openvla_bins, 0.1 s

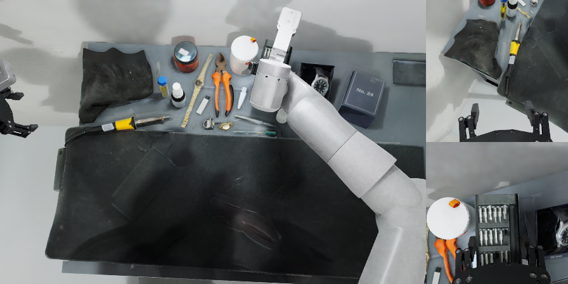R 136 -166 1186, 13 -25 96, 97 25 -6, 67. L -391 -62 1058, 51 -5 86, 47 86 -23, 70. Camera 1208, 0 -26 -97

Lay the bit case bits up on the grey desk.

128 131 139 128 128 128 204 128 128 128 128 128 128 255
